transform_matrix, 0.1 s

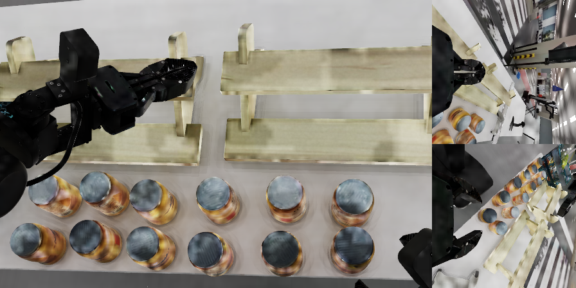R 252 -287 116, 44 42 -79, 68 -73 0, 79. L 530 -8 205, 55 -69 -47, -78 -63 2, 0. Camera 158 -192 853, 35 19 -92, 4 -98 -19
right matrix: 0.579 0.684 0.444 0.252 0.539 -0.730 0.421 -0.287 0.611 -0.005 -0.791 0.116; gripper: 0.079
left matrix: 0.311 -0.777 0.547 0.530 -0.359 -0.629 -0.690 -0.008 0.880 0.019 -0.474 0.205; gripper: 0.000

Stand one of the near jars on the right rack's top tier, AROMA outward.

right matrix: 0.589 0.687 0.425 0.256 0.556 -0.726 0.405 -0.282 0.587 -0.002 -0.810 0.114
left matrix: 0.297 -0.826 0.479 0.542 -0.422 -0.563 -0.710 -0.025 0.856 0.009 -0.516 0.196
